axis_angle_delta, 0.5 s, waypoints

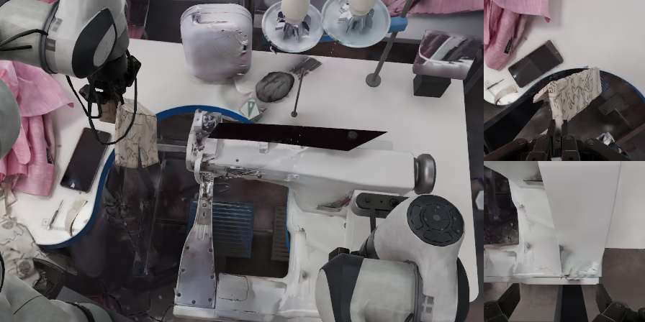R 337 -168 235, 0 0 -100, 33 -94 0, 87. L 444 413 253, -11 2 -99, 93 -36 -11, 9. Camera 91 -32 1200, 33 15 -93, 42 -91 0

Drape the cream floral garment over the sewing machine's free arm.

right position: 0.0 0.0 0.0; gripper: 8.8
left position: -8.1 -2.8 0.4; rotation: 0.33 0.32 -0.89 17.4; gripper: 0.0
